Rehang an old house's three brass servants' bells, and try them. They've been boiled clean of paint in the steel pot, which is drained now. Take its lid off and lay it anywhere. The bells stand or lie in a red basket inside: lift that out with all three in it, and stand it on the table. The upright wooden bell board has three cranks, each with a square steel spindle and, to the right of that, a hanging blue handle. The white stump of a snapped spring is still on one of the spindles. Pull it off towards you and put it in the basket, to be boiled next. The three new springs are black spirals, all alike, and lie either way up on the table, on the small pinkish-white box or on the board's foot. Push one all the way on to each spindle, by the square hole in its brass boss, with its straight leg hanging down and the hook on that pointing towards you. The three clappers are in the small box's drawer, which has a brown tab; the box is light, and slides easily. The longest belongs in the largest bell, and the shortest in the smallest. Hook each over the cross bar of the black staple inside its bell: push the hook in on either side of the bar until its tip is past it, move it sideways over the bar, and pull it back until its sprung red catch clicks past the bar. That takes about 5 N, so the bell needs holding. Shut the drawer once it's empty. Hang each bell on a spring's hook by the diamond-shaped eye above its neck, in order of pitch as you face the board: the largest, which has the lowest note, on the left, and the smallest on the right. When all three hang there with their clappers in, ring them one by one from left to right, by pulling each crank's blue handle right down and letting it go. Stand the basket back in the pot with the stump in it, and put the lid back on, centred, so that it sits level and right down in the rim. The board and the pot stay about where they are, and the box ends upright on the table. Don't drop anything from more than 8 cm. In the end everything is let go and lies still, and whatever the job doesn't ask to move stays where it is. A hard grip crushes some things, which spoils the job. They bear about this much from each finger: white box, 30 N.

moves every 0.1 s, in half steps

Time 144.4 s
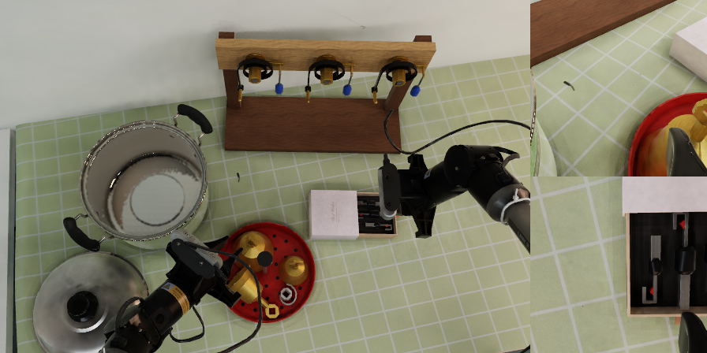C570 R560729317476597500500500600014 L486720297557551565576498435024

L509528481500518502500
L509530481500518502500
L509530481500518502500
L509526481500516500500
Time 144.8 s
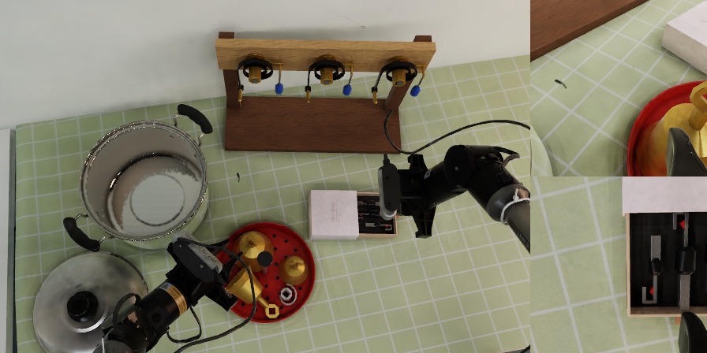C570 R560729317476597500500500600014 L486723296560551562572500430024

L509520483498512500500
L508514485498508500500
L508512485496506499500
L508512487496506499500
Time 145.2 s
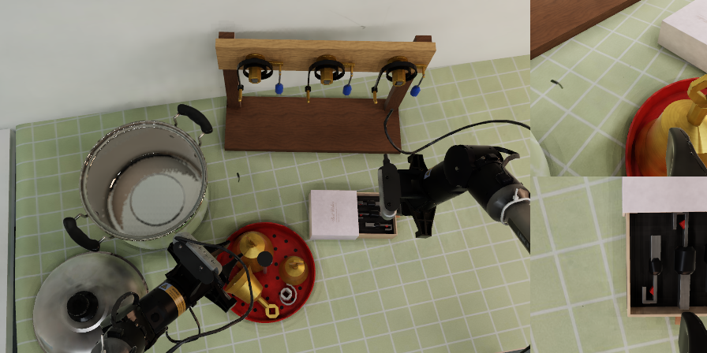C570 R560729317476597500500500600014 L486723296561551561570500429024

L508512487496506497500
L508510489
L505506493
L503502496
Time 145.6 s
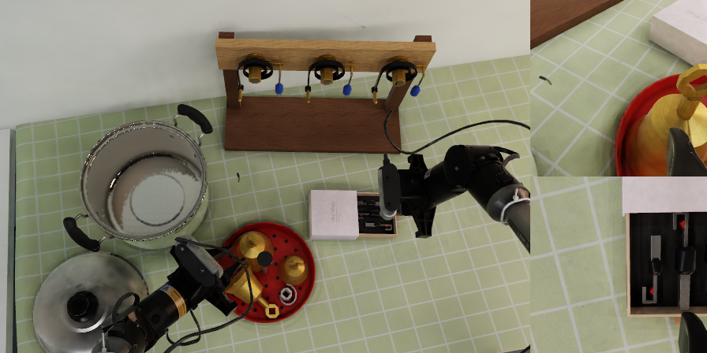C570 R560729317476597500500500600014 L487725294563551559569498427024

hold
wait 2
R496518499 L511506508502494500500
R492534499 L522510515502490500500
R490546499 L529516524502490500500
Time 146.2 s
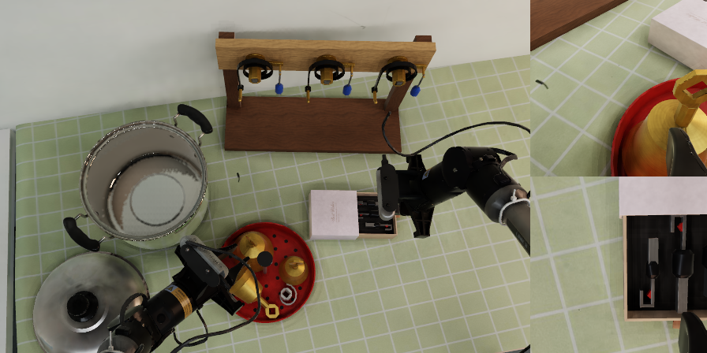C570 R559731317476597501500499600014 L490726295562550560570499428024

R490554497 L526520528502490500500
R490552497 L524520532502492500500
R488548496 L525514536502494500500
R489542494 L518504529
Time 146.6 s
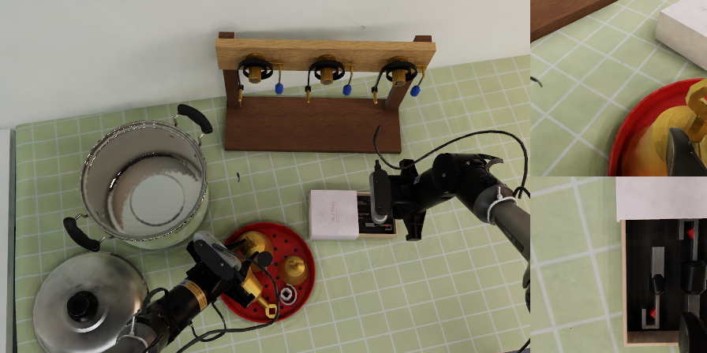C570 R558737318477597501501499600014 L493730299560551562572499431024

R491540493 L512496518
R495530493 L507496509
R497522493 L505496507
R499516494 L505496507
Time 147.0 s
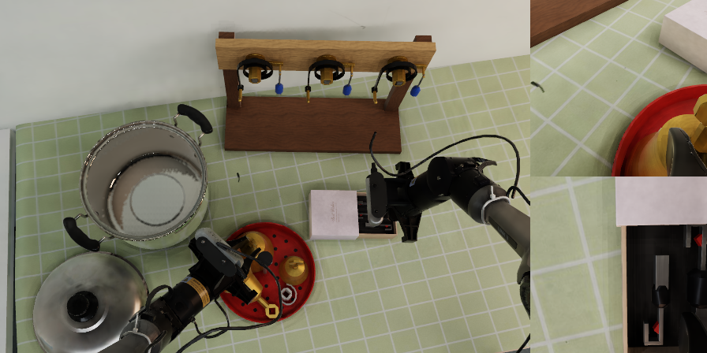C570 R557740318476597501501499600014 L494730300559551562573499431024

R499514494 L505496507
R499512492 L503496505502500498476
R499510494 L502496502500500500476
R499506496 L500500500500500500490
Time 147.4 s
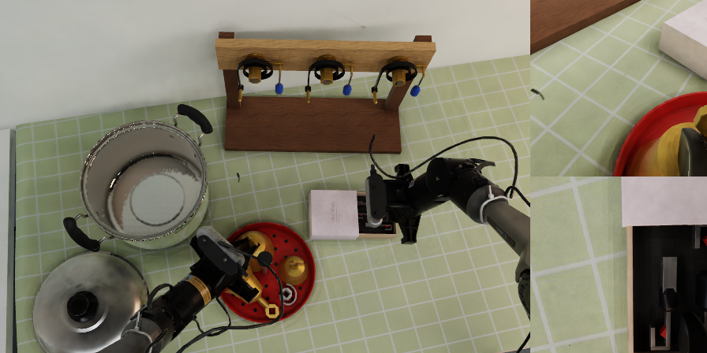C570 R557741317476597500500500600014 L494729301560550563573500431011

L498502500498500500490
L498502500500500502490
R500500500500500500486
R500500500500500500486
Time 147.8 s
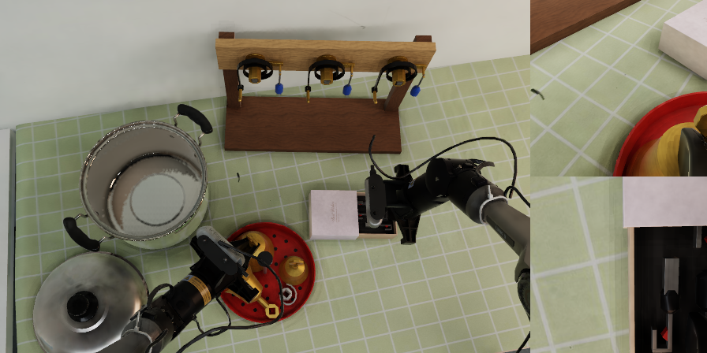C570 R557742317476597500500500600006 L494729301560550563573500431011

R500500500498500500494
R500500500500500500494
R500500500500500500494
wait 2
R500494500499500490494 L500478500
R500486500499500480494 L500454500
R504482503502502476494 L498436512498492498490
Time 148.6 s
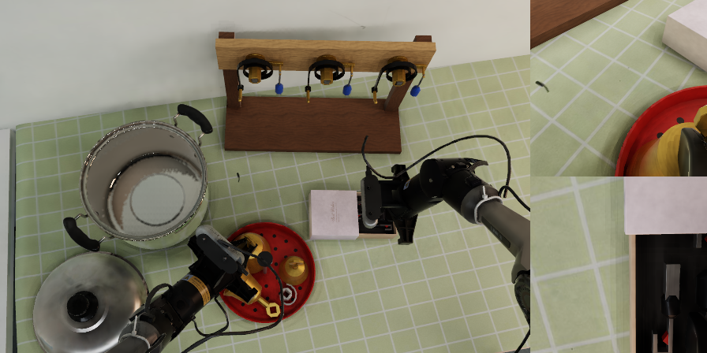C570 R556741317481598500500500600006 L493729300557554562574500432011

R510478503501502478494 L502420525501486492490
R516472504500502486494 L507408550500474484490
R519462507501502492494 L508402566499466480490
R515466506 L509420552503474480490
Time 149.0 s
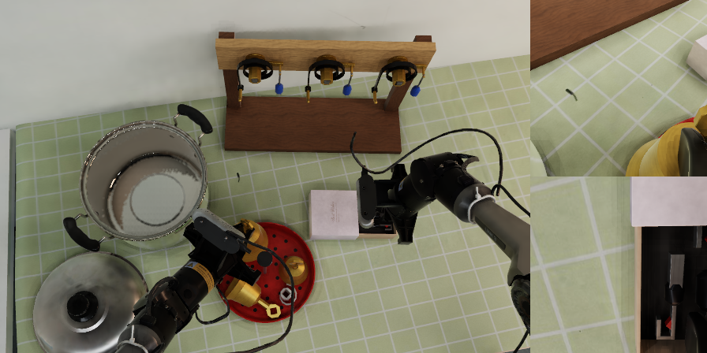C570 R557739316489599498500502600006 L492721306548557567583497444011

R511456508 L508420556499472480490
R509446509 L511416562497468479490
R494448515511506506494 L512404572495462477490
R481456521520512513494 L513402575496460475490
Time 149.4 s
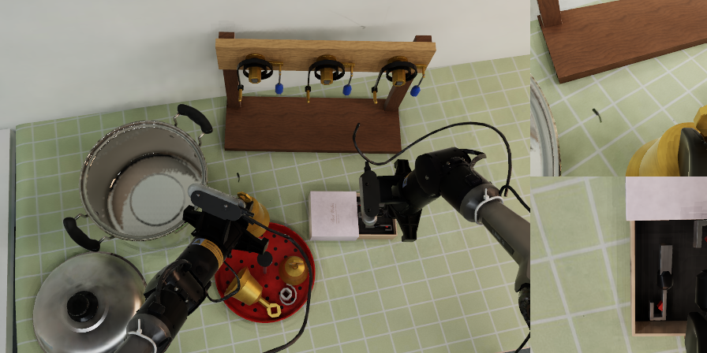C570 R557734316488599500500500600006 L491712316537559572592490461011

R481470519518512513494 L512422556497472477490
R470474524524516518494 L512426554495472479490
R460474526527520522494 L511424560493470479490
R464476523523516520494 L513430550497476481490
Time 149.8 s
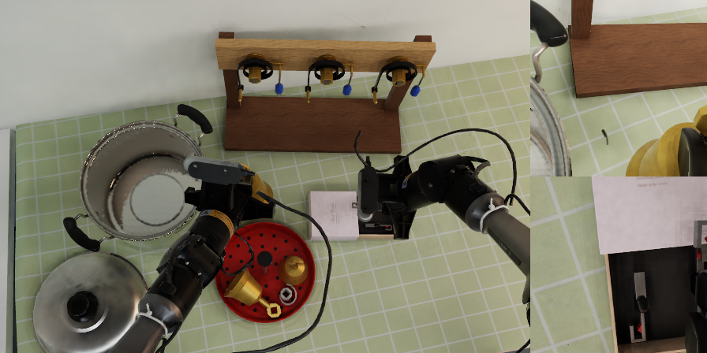C570 R553732319481597511508490599006 L491705325527563573596482480011

R462474527525518522494 L510424554497474479490
R457472528529520524494 L509420560495472479490
R466472525525518520494 L511428552497478481490
R464470527527520522494 L506422553497476479490
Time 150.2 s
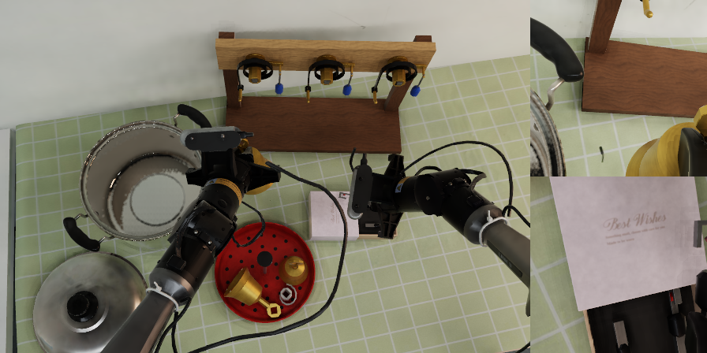C570 R547730322472593525518480596006 L491698333519567572597476497011

R461468529529522524494 L503418559495472477490
R466470525525518522494 L503426551499476480490
R463466529529520524494 L500420553499474480490
R459462532532522527494 L497416560495470477490
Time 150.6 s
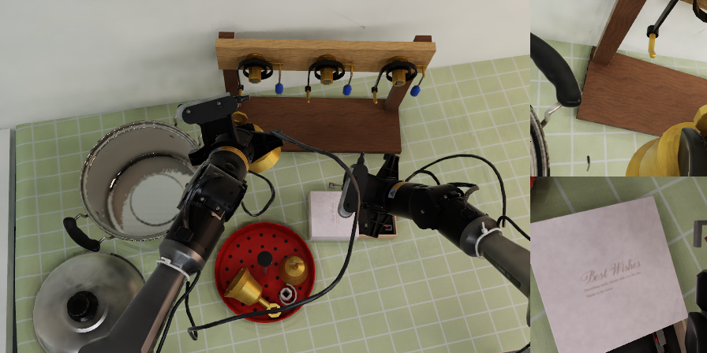C570 R541729325466586539529471591006 L491691341513571569594470514011

R452458535536526530494 L496420556497472479490
R450456537538528532494 L495426546499476480490
R450454537537528534494 L496444530504484484490
R450456537538528532494 L497456520508492489490
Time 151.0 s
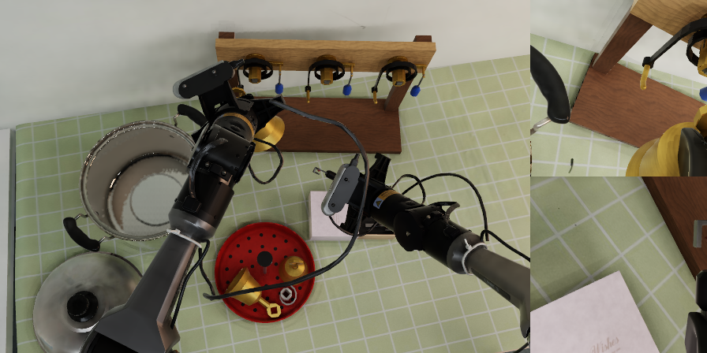C570 R533724330460571559546460579006 L491686346509575565590466527011

R452460535536528532494 L498462512511496492490
R455460534536530532494 L500462512513498492490
R457460532536530532494 L500460512513498492490
R457456532536528532494 L500460512513500494490
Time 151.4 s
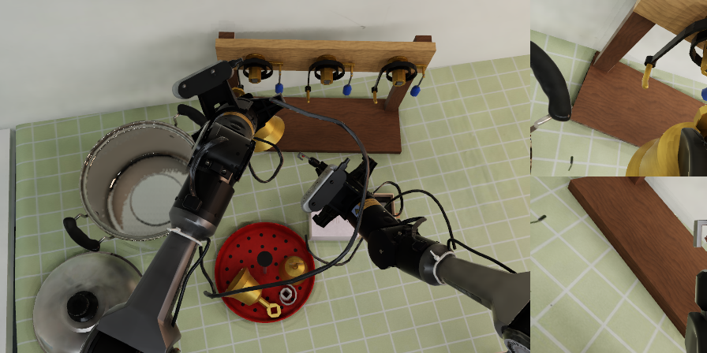C570 R525721334461553576563455564006 L491685347509575565589465529011

R457454530536528532494 L500462512513500494490
R455450532538528532494 L501468510511500496490
R453446529539528534494 L501478504508500497490
R455446528539528534494 L500484500
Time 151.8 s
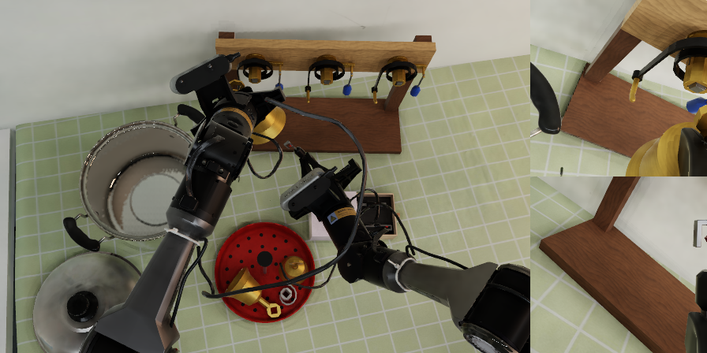C570 R517718338467533589576454545006 L491682348510572569588462527011

R471454520528520526494 L500492500
R477456517525518524494
R477456517523516522494 L498506498
R479458517521514521494 L498506498
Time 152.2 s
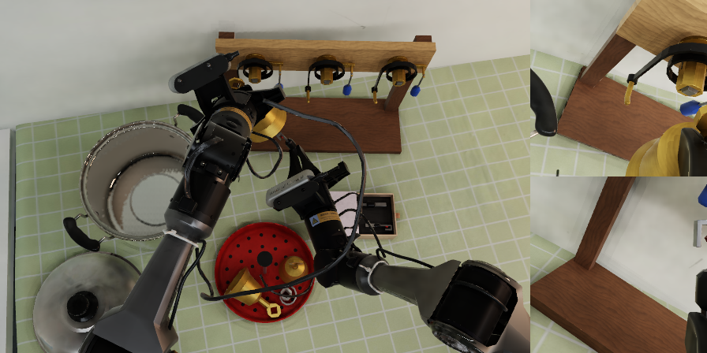C570 R513715340473519595584457532006 L491681348511571569588461527011

R482458512516508516494 L498504500
R486460510510504512494 L500502500
R489460508509504509494
R489460508507502507494
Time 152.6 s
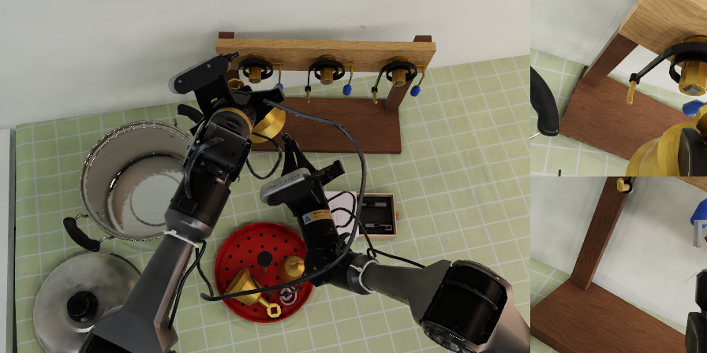C570 R511712342475514596587460529006 L491681348510571569588461527011

R487462506507502505494
R489462506507502505494
R489468504505500505494
R493472505505500505494
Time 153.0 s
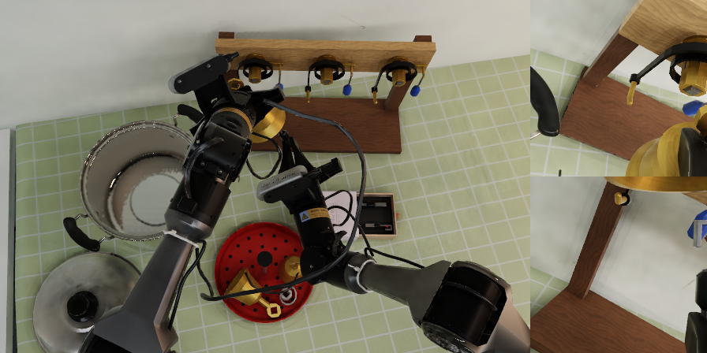C570 R510710342476513596587460527006 L491681348510571569588461527011

R493474503505500505494
R493476503503500505494
R493476503503498505494
R493476503505498505494
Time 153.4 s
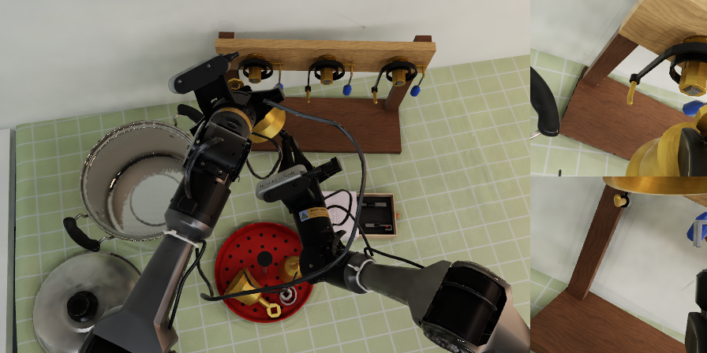C570 R510710342476513596587460527006 L491681348510571569588461527011

R496478501503498505494
R496480501
R498484502
R498490500
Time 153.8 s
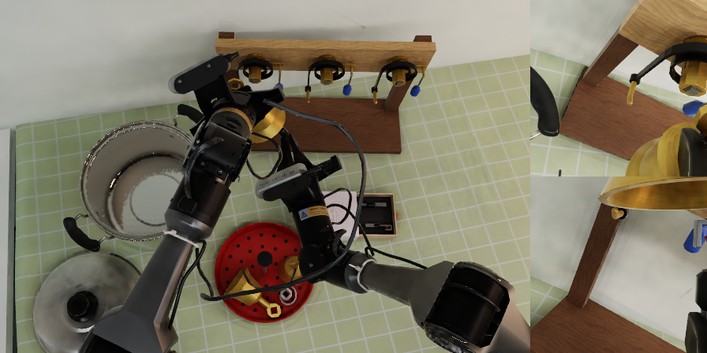C570 R509708342476512596588461527006 L491681348510571569588461527011

R498496500
hold
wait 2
R494488501502502500494
R488474502
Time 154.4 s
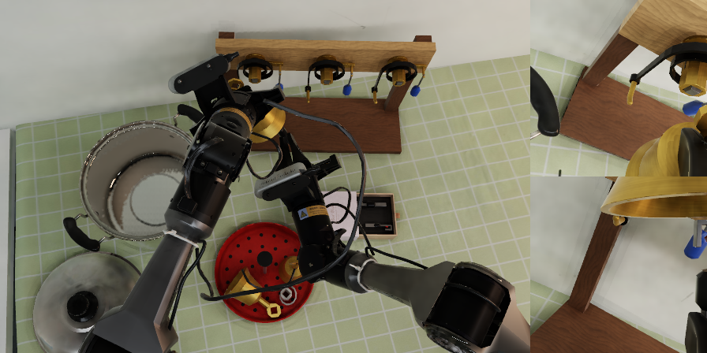C570 R508706343475511596588461527006 L491681348510571569588461527011

R483464504
R483462504502502498494
R485468504
R487472504
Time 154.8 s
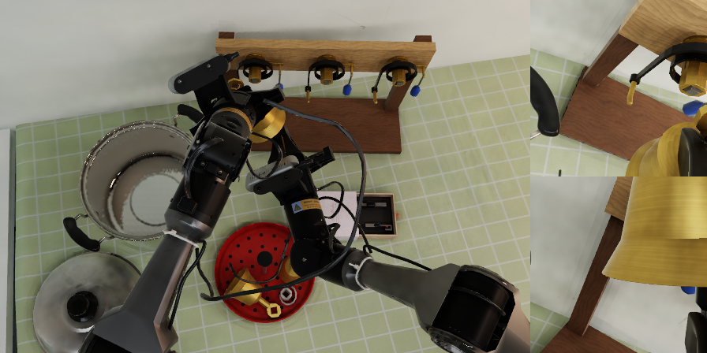C570 R505699344475508597588460526006 L491681348510571569588461527011

R489478504
R491482505
R496492501
hold
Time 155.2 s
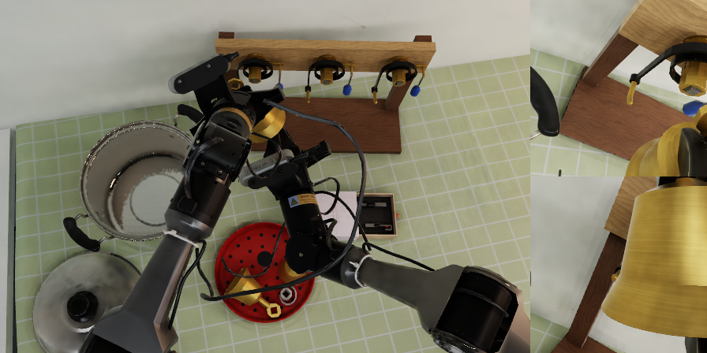C570 R504696344475508597588460526006 L491681348510571569588461527011

hold
hold
hold
hold
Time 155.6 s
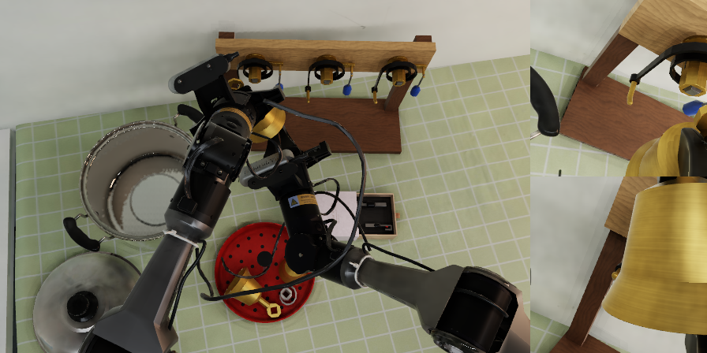C570 R504697344476509597588460526006 L491681348510571569588461527011

hold
hold
hold
R494502499
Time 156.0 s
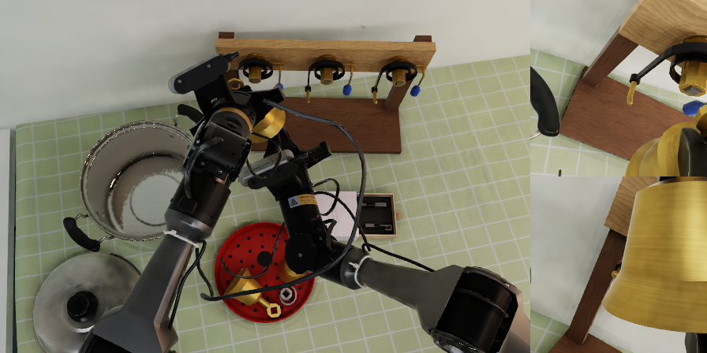C570 R504697344476509597588460526006 L491681348510571569588461527011

R490504499
R486506498
R486512498
R486516498
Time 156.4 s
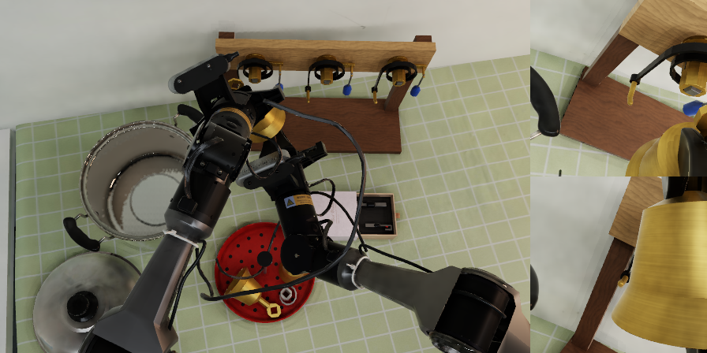C570 R502696344476509597589461526007 L491681348510571569588461527011

R486518498
R490516497
R494514499
R502518500
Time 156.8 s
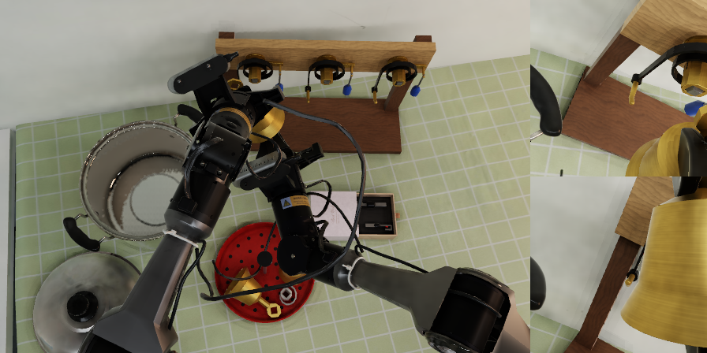C570 R501696344476509597588461526007 L491681348510571569588462527011

R510524499
R514532498
R519540497
R521542495
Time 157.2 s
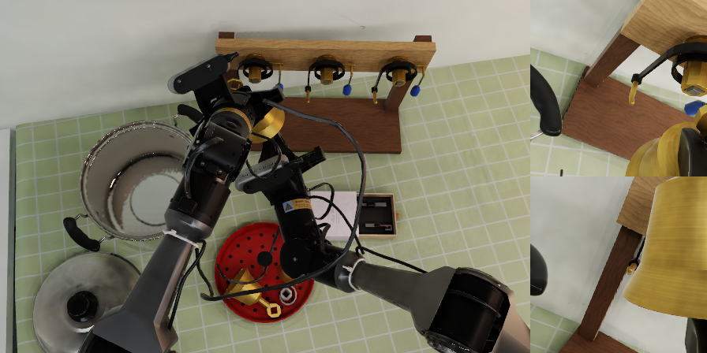C570 R502699343475509596588461526007 L491681348510572569588462527011

R521544495
R521546495
R521550495499502494494 L497498504
R517548496497502493494 L493496503
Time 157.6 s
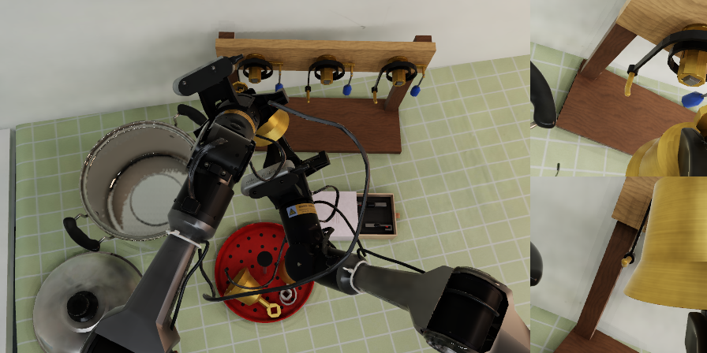C570 R504700342475507597589462525007 L492682347511573568588462527011

R515544496495502493494 L491494505
R512540498495500493494 L489492504
R510532499495502493494 L491490505
R506524501495502493494 L491490505
R502518502495502493494 L491490505
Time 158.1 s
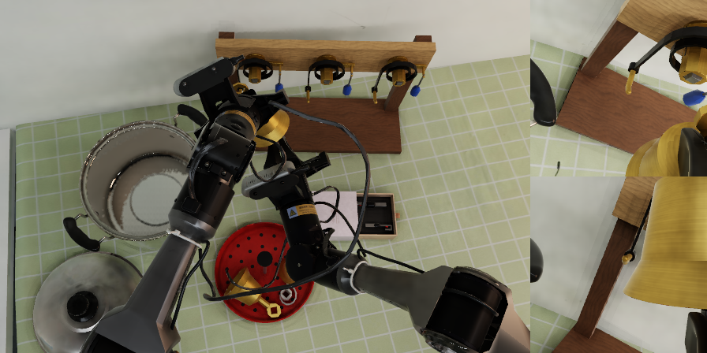C570 R504701342475507597589461526007 L492683347511573568588462527011

R501512504495502493494 L491492505
R503514505497502495494 L493492503
R506516503 L496494501
R506518501 L498496500
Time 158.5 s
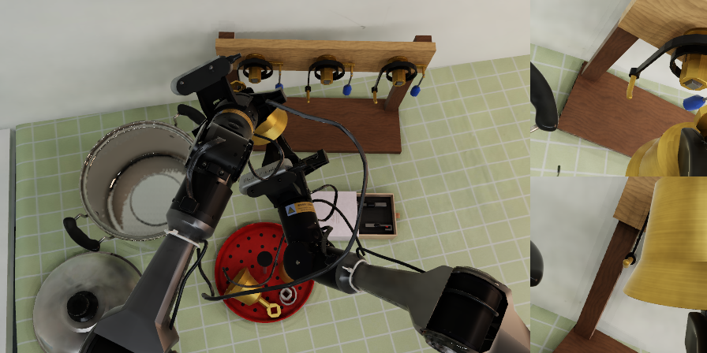C570 R503700342475507597588461526007 L492682348511572568588461527011

R506520501
R508520501
R508520501
R508520499
R506518499
R506518499
R506516499
R504514499
R504512501
R504510501
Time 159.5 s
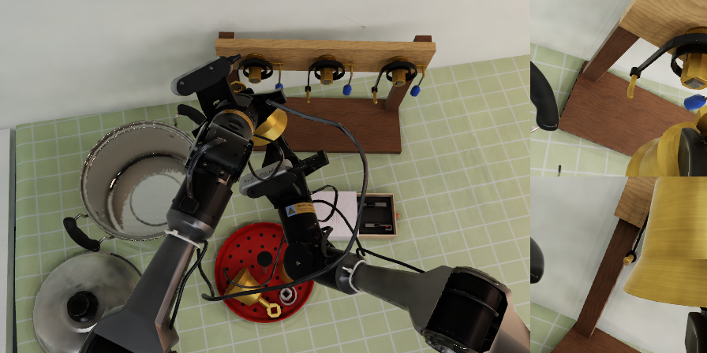C570 R503701342475508597588460526007 L492682348511572568588461527011

R502510500
R500506500
hold
hold
R500500502498500500516
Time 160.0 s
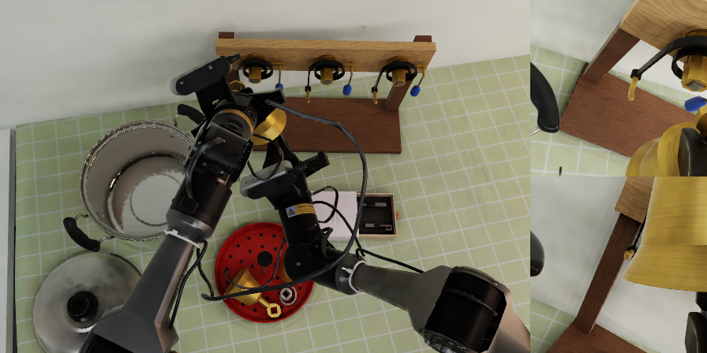C570 R504701342476508597588460526008 L491682348510572569588462527011

R500500502498500500516
R500500502500500500511
R494484501 L515510494
R492476501503496505500 L522522491492504499490
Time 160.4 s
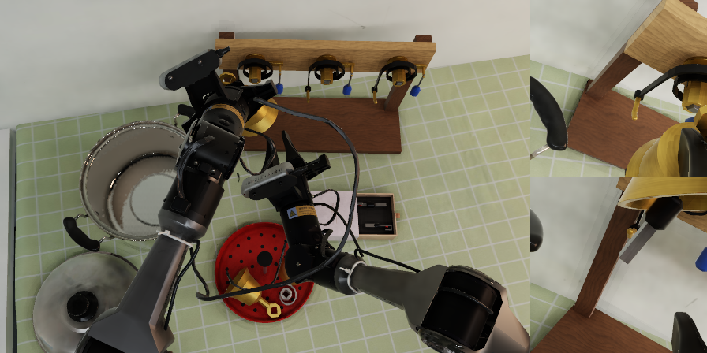C570 R505705342477512597588459525021 L488679349509569572588461527011

R494476501504498503500 L522522491492504499490
R494478501 L517522492492502499490
R494478501 L511520494492502499490
R496482501 L507516497
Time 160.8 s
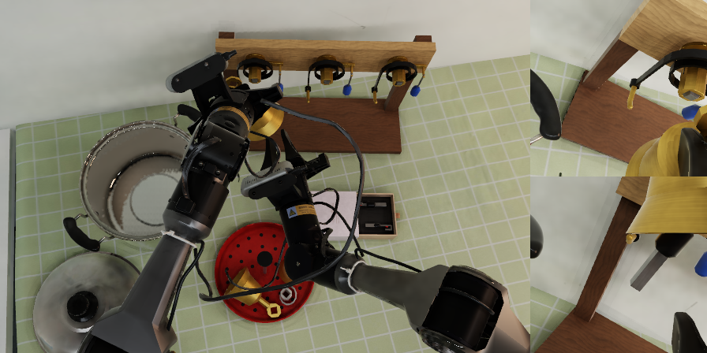C570 R504704342477511597588459526021 L490680348510571570588461527011

R496488499 L502508498
R504498476
R511504453
R525512451495494495500
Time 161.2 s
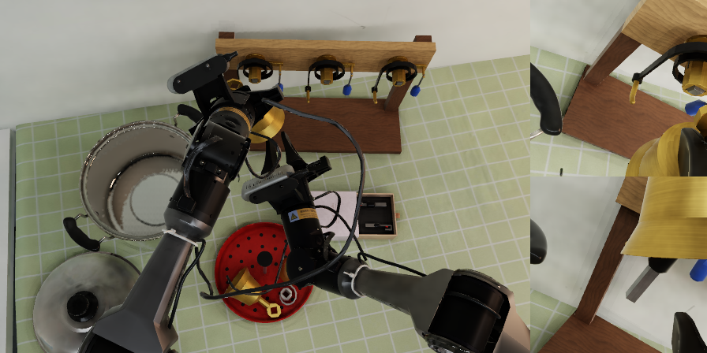C570 R505702339475510596587459527021 L491681348510572569588461527011

R534520459489490490500
R544530476480484485500
R548538487471478479500
R553546494467476475500 L500520500503504508490
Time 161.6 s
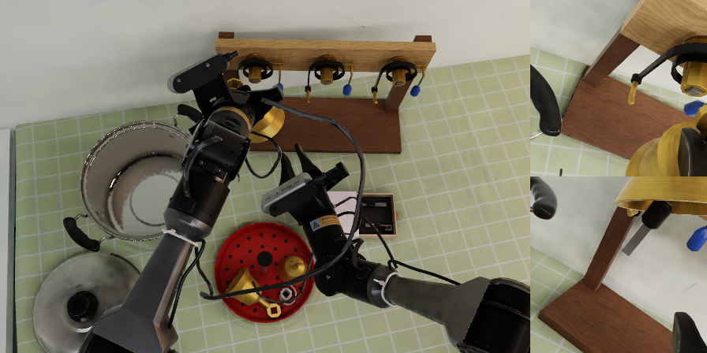C570 R512705335468523592581456539021 L491681348510572569588461527011

R554550492466474473500 L500540498506510517490
R550548489468474471492 L499566496508516527490
R546546487468474473492 L497576495511520534490
R538540487475480478500 L496560497512518530490
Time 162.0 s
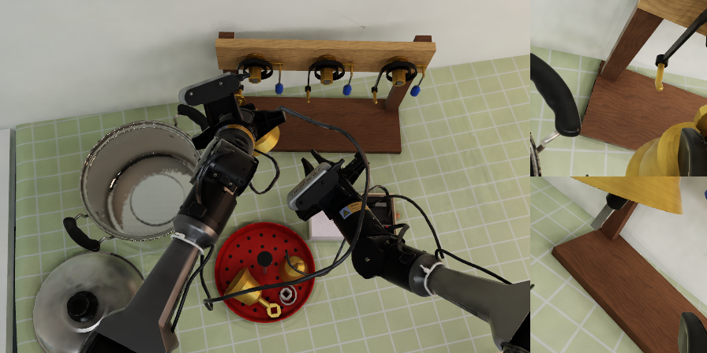C570 R520710334460542581568455557014 L490694347506572569595474519011

R539540485475480478500 L496556499514518528490
R541540484475480478500 L494558499514520530490
R539536483477482480500 L494552497512518526490
R543538482473480478500 L488552500510518526490
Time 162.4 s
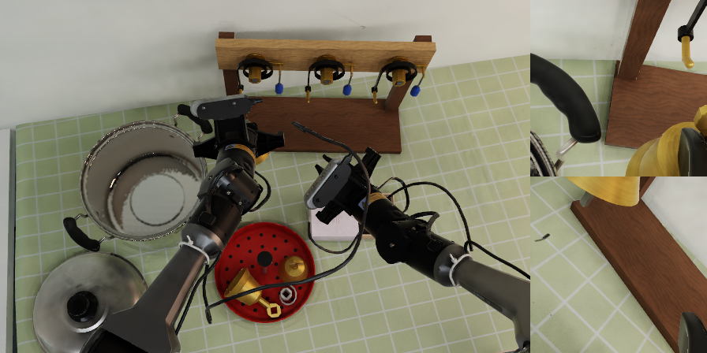C570 R526714333457556571557456570014 L489704346502569572599489507011

R549540481470478473500 L482552501510518526490
R556542478466474471500 L481542517509514522490
R556538480466474471500 L483532532506510517490
R554534480466474471500 L483518546502504510490
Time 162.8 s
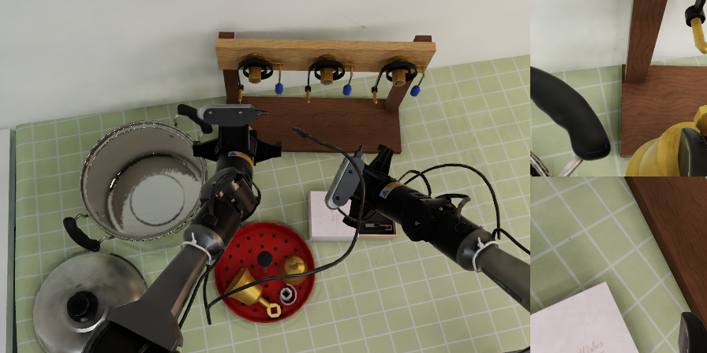C570 R535720330458574553540463584014 L488711349502566575600499499011

R556534480464474470500 L486506553
R556534478464474468500 L490498537
R556536476462476468500 L491500517
R556540474462476468500 L489504504
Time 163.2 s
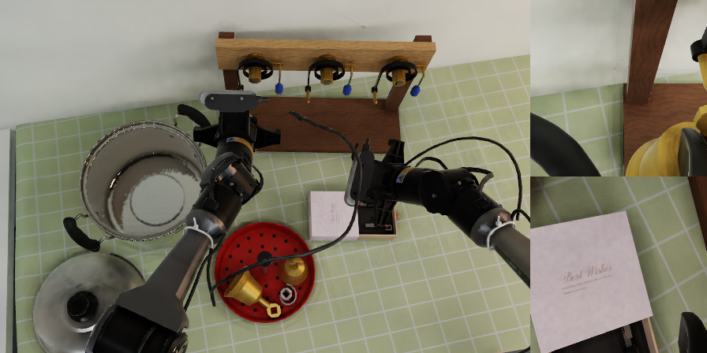C570 R544722328466588533522473594014 L488711355502565576600500497011

R556540474462478470500 L488506500
R540532478473484478500 L488504500
R533530481474486482500 L488504500
R529526484478488485500 L490504501
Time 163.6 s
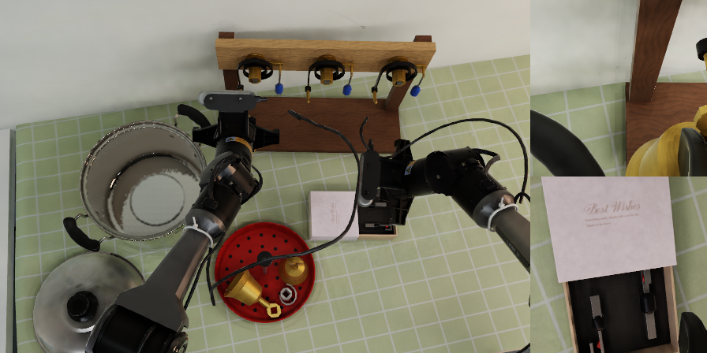C570 R551725325475595518510484598014 L487711355501566575600500498011

R528526486478488485500 L494502501
R526524486480490487500
R518520487483492489500
R516520488485494492500
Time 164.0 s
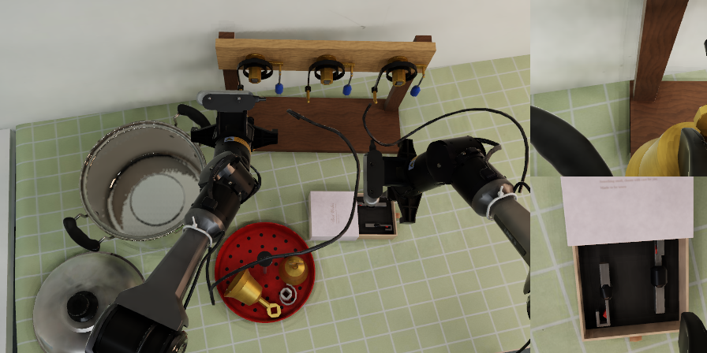C570 R555726324480598510504491600014 L486711355501566575600501498011

R514520488485494492500
R516520488483494491500
R518520488483494489500
R514518490487496492500
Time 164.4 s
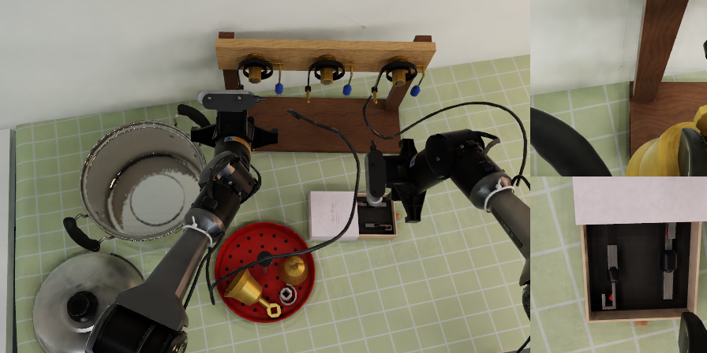C570 R557727324485599504500496600014 L486711355501566575600501498011

R507516491490498497500
R503514492492498499500
R501514492492500499500
R499514492492500499500
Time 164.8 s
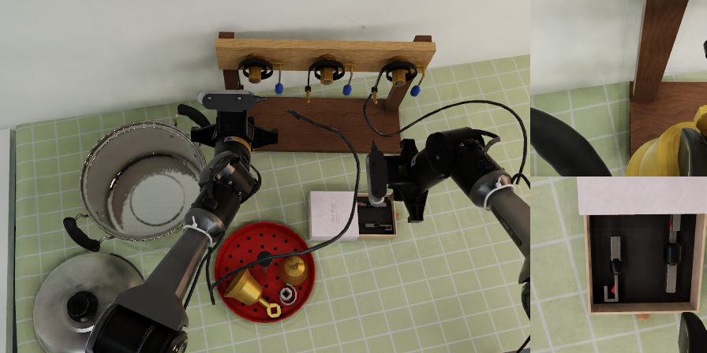C570 R558728323486599502499498600014 L487711355501566575600501498011

R499514492494500499500
R499512494
R499506496
R499506496
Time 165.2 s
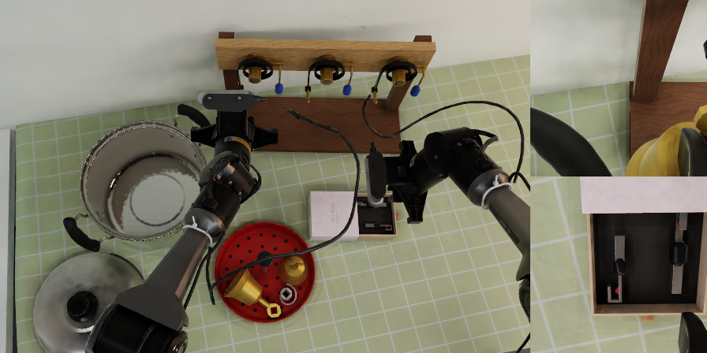C570 R558729323486599501499499600014 L487711355501566575600501498011

R499504496
R498502498
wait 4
L504500501
L510500501
L512500502
L512502502
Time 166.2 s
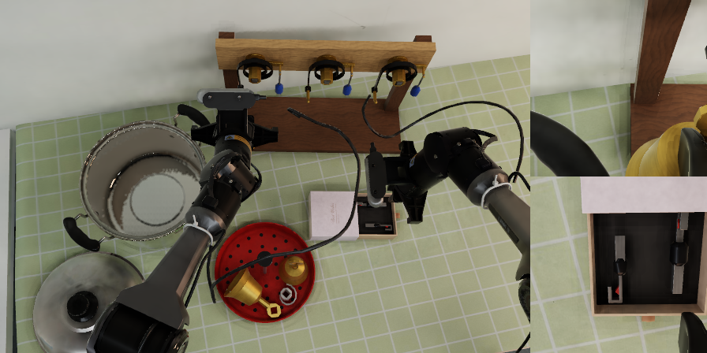C570 R558729323486599500499499600014 L486711355500566575600501499011

L510502499
L510500498
L506500503
L503502507
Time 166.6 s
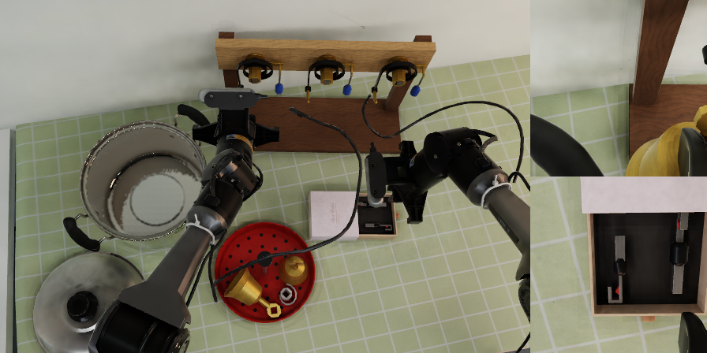C570 R558729323486599500499499600014 L487711356500566575600501499011

L502502510
L502504510
L504504513
L500504514
